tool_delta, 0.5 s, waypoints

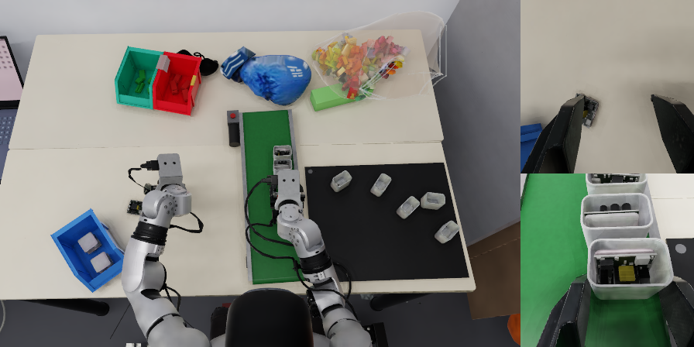R 54 958 371, -2 60 80, 100 0 2, 46. L -253 930 353, -46 75 48, 89 41 20, 50. Camera 1008, -1 92 39, 100 1 0

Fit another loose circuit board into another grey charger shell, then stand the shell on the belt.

R498494499502500498485 L470468520531476394501
